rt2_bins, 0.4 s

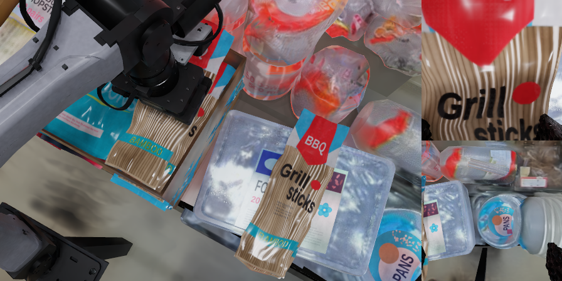R 273 -278 423, 48 0 -88, -3 -100 -2, 94. L 294 135 280, -1 -13 -99, 4 -99 13, 71. Camera 153 -3 899, 19 10 -98, 47 -88 0

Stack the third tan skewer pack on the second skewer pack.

0 128 128 128 128 128 128 0 128 128 127 128 128 129 82
